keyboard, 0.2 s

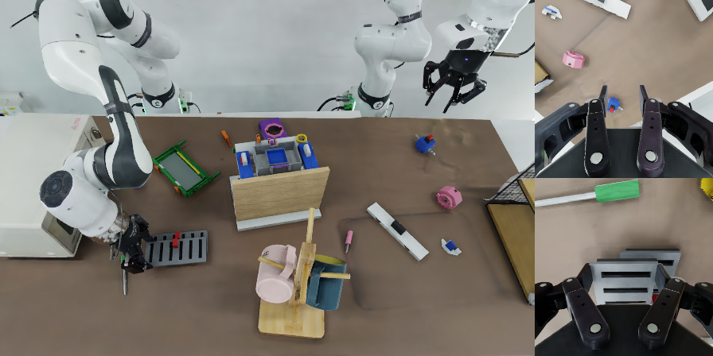R -294 849 354, 25 97 3, -11 0 99, 72. L 432 554 627, -5 100 -2, -84 -3 54, 40. Camera 884, 2 81 58, 100 -2 0

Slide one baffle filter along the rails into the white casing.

R> d3 r31 w3 i1 e1 l1 x40 L> a34 r28 w2 q12 j4 x1
